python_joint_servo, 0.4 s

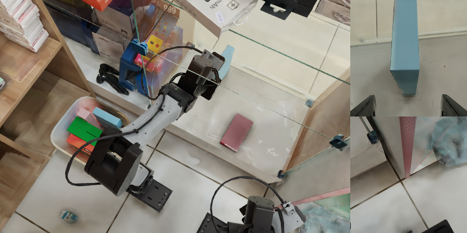R joints 22 21 45 -89 27 42, 92 -215 172, 53 -27 -81, -45 -90 1, 98. L joints -5 78 50 -13 -1 0, 392 139 164, 76 -5 -65, -7 -100 0, 53. Camera -73 -11 1065, 30 18 -94, 51 -86 0
right.servo_j([0.381, 0.363, 0.790, -1.548, 0.466, 0.733])
right.gripper.move(0.098)
left.servo_j([-0.081, 1.361, 0.876, -0.225, -0.017, -0.008])
left.gripper.move(0.053)

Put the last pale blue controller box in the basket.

left.servo_j([-0.072, 1.365, 0.903, -0.210, 0.001, 0.007])
left.gripper.move(0.054)
